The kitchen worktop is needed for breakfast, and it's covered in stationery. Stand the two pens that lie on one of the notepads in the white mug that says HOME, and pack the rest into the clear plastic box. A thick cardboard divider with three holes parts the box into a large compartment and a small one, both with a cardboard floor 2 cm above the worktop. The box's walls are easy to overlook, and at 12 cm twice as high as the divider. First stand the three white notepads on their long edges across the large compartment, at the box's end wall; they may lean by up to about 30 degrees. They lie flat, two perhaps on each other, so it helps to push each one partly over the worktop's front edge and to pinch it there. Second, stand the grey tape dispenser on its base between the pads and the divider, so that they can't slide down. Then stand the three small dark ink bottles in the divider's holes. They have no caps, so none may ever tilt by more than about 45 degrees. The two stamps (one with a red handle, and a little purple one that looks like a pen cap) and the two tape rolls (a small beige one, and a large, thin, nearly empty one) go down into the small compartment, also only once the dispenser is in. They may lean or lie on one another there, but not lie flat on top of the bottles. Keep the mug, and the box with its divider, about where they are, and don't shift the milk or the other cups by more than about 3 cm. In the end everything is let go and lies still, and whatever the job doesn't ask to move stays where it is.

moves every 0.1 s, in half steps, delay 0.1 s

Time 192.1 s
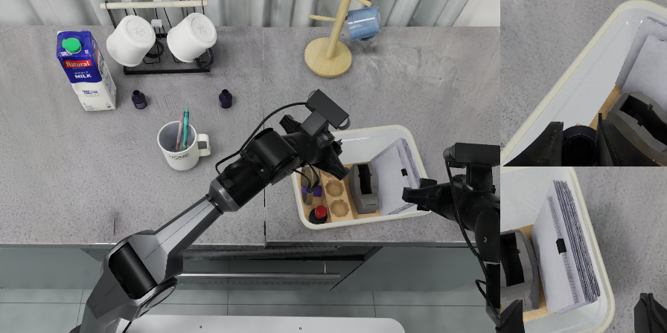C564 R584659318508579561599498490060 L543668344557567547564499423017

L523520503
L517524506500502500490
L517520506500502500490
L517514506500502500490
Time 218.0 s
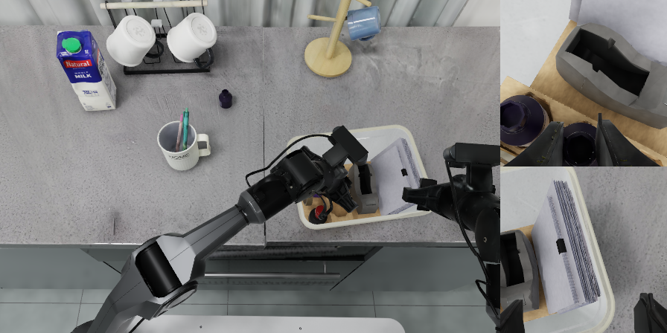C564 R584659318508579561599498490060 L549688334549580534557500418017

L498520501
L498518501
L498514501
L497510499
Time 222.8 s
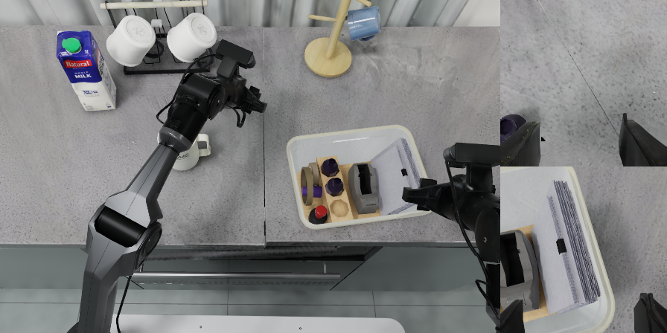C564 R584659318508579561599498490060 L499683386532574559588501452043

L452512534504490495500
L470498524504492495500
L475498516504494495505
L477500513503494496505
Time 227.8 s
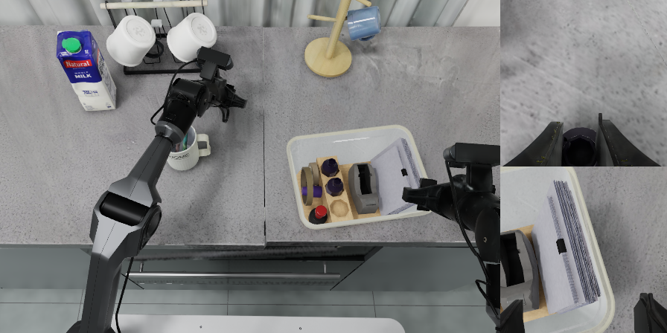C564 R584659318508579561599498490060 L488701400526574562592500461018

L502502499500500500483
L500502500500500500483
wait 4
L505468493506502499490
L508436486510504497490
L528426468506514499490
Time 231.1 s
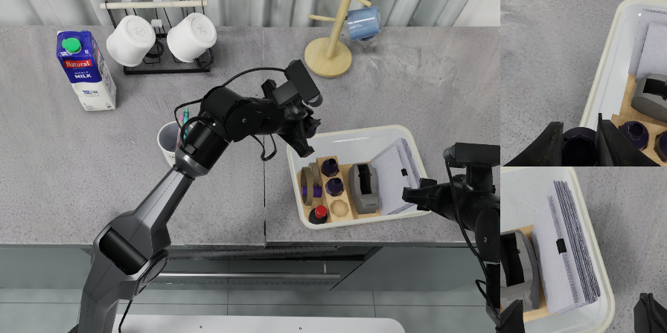C564 R584659318508579561599498490059 L532659351566566536541509409017

L540478427503528496490
L543490425501530497490
L545502420497532499490
L550508410496534497490
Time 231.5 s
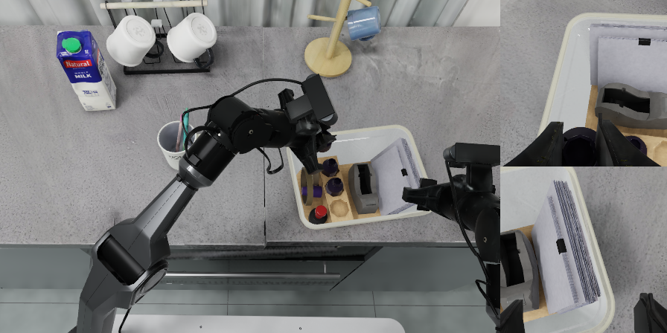C564 R584659318508579561599498490059 L539656340571564528527511404017

L541506426496528497490
L537518431493524499490
L539530435491524500490
L544542427488524502490
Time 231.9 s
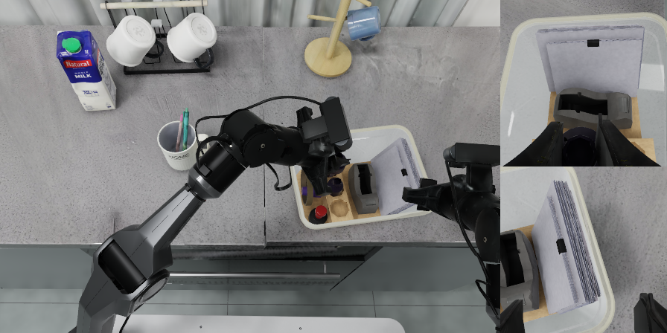C564 R584659318508579561599498490059 L544658331573565519515511402017

L541560443485520506490
L533572461484514512490
L523568480484510512490
L519572489487506510490
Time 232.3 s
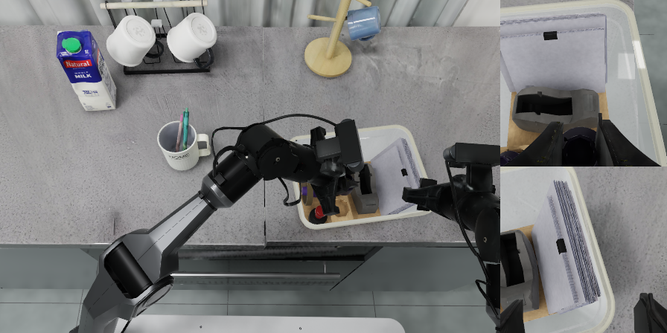C564 R584659318508579561599498490059 L549667323571570509506506400017

L516564491491506508490
L517554490493506504490
L516540491494506501490
L511536487494506501490
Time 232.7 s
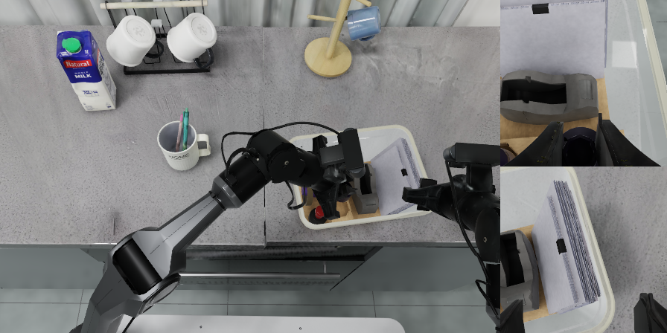C564 R584659318508579561599498490059 L550676323568573507506504400017

L507534484494506501490
L506532483491506500490
L505524481493506499490
L506516478492506498490
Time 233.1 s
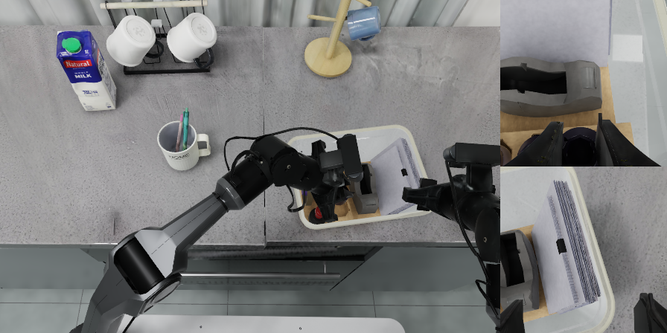C564 R584659318508579561599498490059 L550682324566574507506504400017

L506514478492506498490
L506512478492506498490
L504506479494506497490
L504500479494504497490
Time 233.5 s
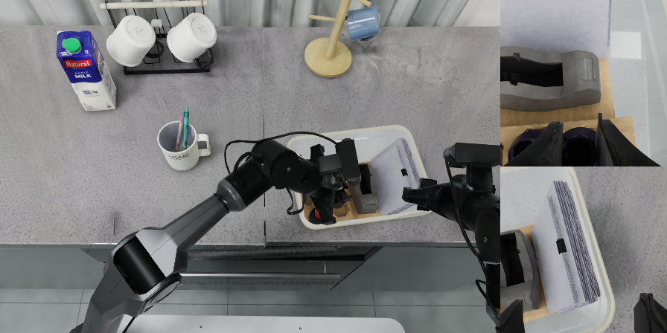C564 R584659318508579561599498490059 L550685324566575506505503400017

L506494478494504497490
L507492480493506495490
L507494480494506497490
L505494481494506497490
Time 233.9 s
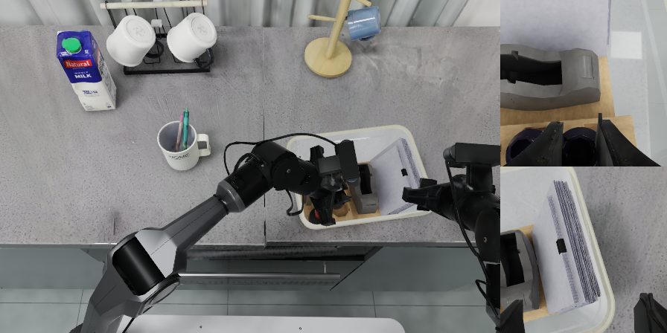C564 R584659318508579561599498490059 L550686323566575506505503400017

L505496484495504498490
L501498486495504498490
L501498490
L499498494
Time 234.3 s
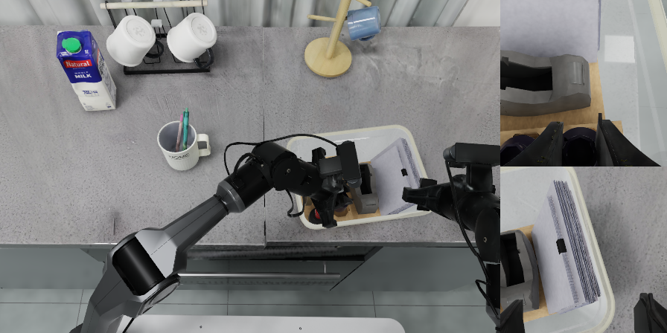C564 R584659318508579561599498490059 L551685322567574503504501400017

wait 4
L502502503
L502504503
L503510505499498503490
L503516505
L503518505
L504524507497500504490
L504530507497500506490
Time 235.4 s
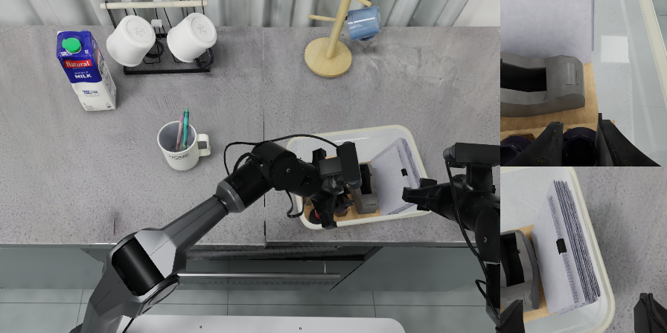C564 R584659318508579561599498490059 L550685321567574502503500400017

L504532507497498506490
L504530507
L504526507
L504528507497498504490
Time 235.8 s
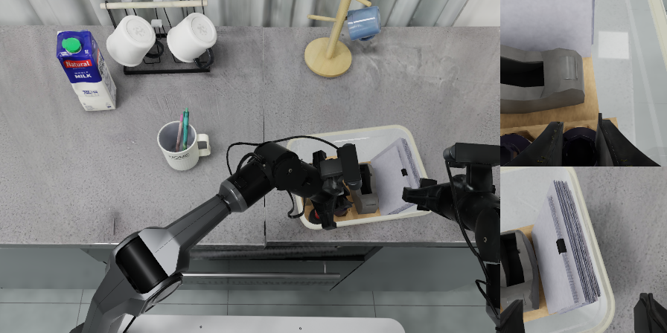C564 R584659318508579561599498490059 L551687321566575501503499400017

L504526507
L503526505
L503524505
L503524505
L503524505
L503524505
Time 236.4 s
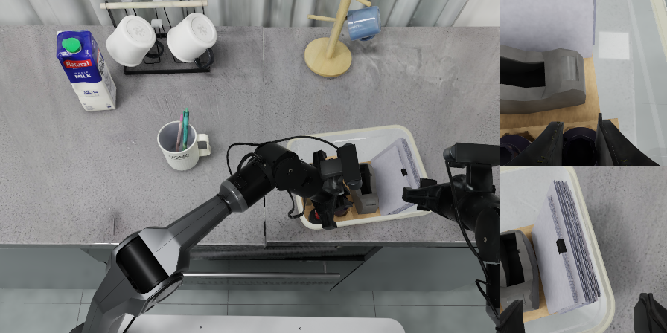C564 R584659318508579561599498490059 L551688321566575501503499400017

L500522504
L499512503
hold
hold
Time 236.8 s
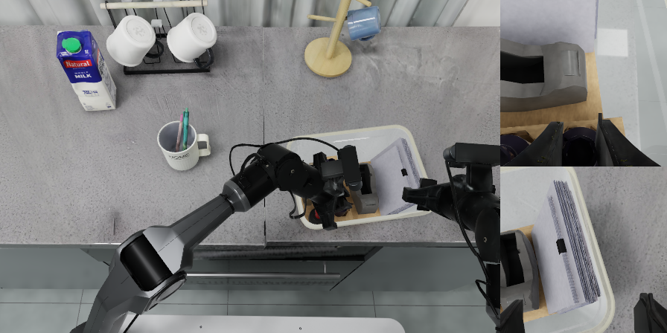C564 R584659318508579561599498490059 L551690322565576500503498400017

L498502501501500502514
L498502501501500502513
L498500501501500502511
hold
L501496497
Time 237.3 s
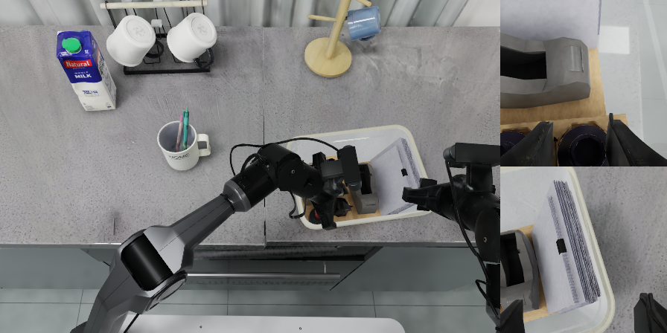C564 R584659318508579561599498490059 L551691322564576501504498400029

L501496497
L498468497497500499500
L495440496496498500500
L476416502497484499500
L457408513500472500500
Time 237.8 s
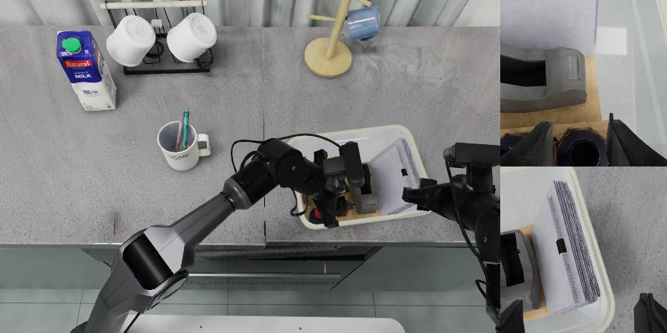C564 R584659318508579561599498490059 L551688322564576500504497400029

L432416518501460502500
L417418519502454503500
L402422518502450503500
L395430517502448503500
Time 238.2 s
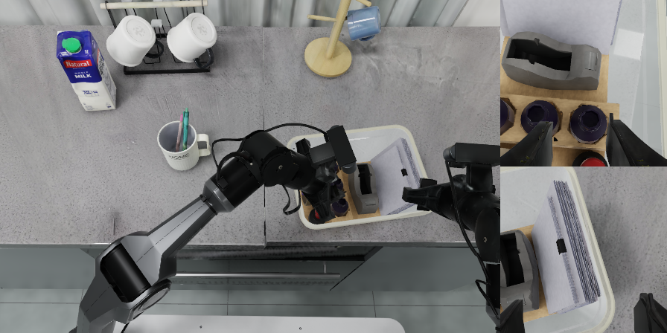C564 R584659318508579561599498490059 L542673323562578513524497403029

L399442515503452501500
L406450516506456499500
L425466517506464499500
L433476519509466495500
